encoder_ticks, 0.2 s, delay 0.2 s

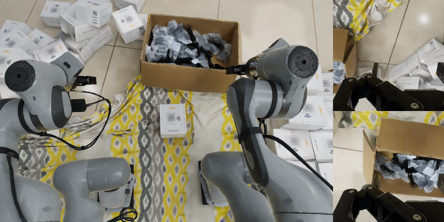R joints -3 -63 -8 -160 -4 125 -6, 348 -305 397, 46 1 -89, -1 100 0, 88. L joints 3 -62 8 -162 5 125 8, 343 310 377, 43 2 -90, 0 100 2, 87. Camera -42 -7 1080, 33 -1 -94, -5 -100 -1
2014,1331,1960,223,2007,3469,1981,88,2082,1339,2140,206,2107,3470,2139,87

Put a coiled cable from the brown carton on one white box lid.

2021,1434,2026,270,2024,3474,2077,44,2082,1339,2140,206,2107,3470,2139,87
